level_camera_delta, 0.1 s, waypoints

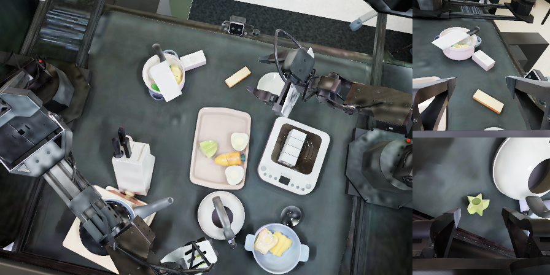R -30 668 -151, 26 96 -5, 86 -21 47, 60. L 118 606 263, -78 45 44, 42 -15 90, 61. Camera 759, 0 98 18, 100 0 0

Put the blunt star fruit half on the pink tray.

R506517484501500501501 L500500500500500500500
